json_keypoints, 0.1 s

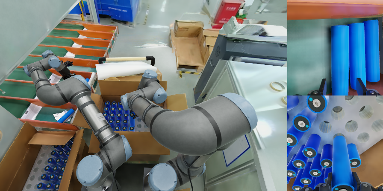R 359 25 233, -32 29 -90, -67 -74 0, 35. L 708 586 92, -4 -41 -91, -9 -91 41, 51. Camera -124 -67 1063, 62 4 -79, 10 -99 3
{"right": {"points": [398.0, -9.7, 340.8, 377.8, 45.3, 232.5, 341.2, 4.6, 232.5]}, "left": {"points": [712.2, 635.4, 201.1, 704.4, 554.4, 106.1, 711.1, 618.4, 77.2]}}

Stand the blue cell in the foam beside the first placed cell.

{"right": {"points": [399.5, -10.3, 332.8, 367.5, 32.3, 224.8, 353.8, 17.3, 224.9]}, "left": {"points": [714.1, 631.7, 192.0, 705.8, 554.7, 95.2, 711.4, 611.1, 69.8]}}
